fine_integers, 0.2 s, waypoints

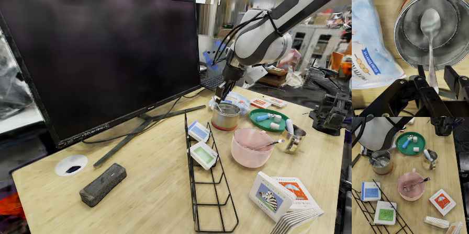R 682 -118 116, 23 -2 -97, 0 100 -2, 34. Camera 372 522 439, 57 -63 -53, -73 -68 3
68179,-11774,11565,-52,29054,-327,3363

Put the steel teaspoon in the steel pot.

65692,-10897,14546,-292,29364,-187,3341
